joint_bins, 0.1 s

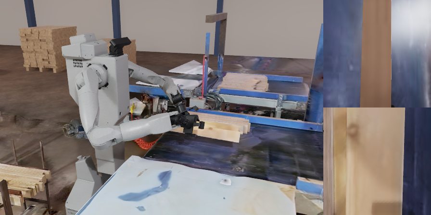R joints -39 -41 40 93 -136 -40 -34, 680 -90 157, 39 76 -51, 0 -56 -83, 89. L joints 56 43 -70 -109 129 11 -49, 604 -5 126, 53 -49 -70, -2 -83 56, 18. Torso joints -217. Head -10 44. Camera 1026 -1669 877, -32 88 -34, 94 34 0

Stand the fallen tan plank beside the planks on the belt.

129 125 127 131 128 129 127 255 129 133 128 127 127 132 127 12 128 128 128
